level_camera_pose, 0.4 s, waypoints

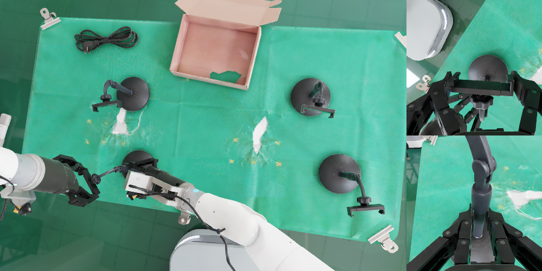R -384 872 -33, -84 46 27, 30 0 95, 16. L -441 770 -72, -2 98 -18, -50 15 85, 75. Camera 969, -18 98 7, 98 18 0
R404718242416546527530500595016 L390692232498598482450515585075

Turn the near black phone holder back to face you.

R402718242415548522526500597010 L394692226507598483417515554056
